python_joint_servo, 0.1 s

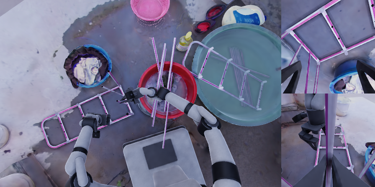R joints -44 14 -62 -60 37 -15 -55, 477 128 396, -11 95 -28, 99 12 0, 8. L joints 58 152 50 -100 -60 -41 2, 429 291 274, 9 -4 -99, 39 92 0, 89. Camera 385 43 1384, 10 -4 -99, -30 -95 0
right.servo_j([-0.774, 0.250, -1.083, -1.051, 0.652, -0.268, -0.955])
right.gripper.move(0.008)
left.servo_j([1.019, 2.658, 0.865, -1.743, -1.055, -0.711, 0.037])
left.gripper.move(0.089)

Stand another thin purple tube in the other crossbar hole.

right.servo_j([-0.766, 0.240, -1.077, -1.034, 0.649, -0.273, -0.963])
right.gripper.move(0.000)
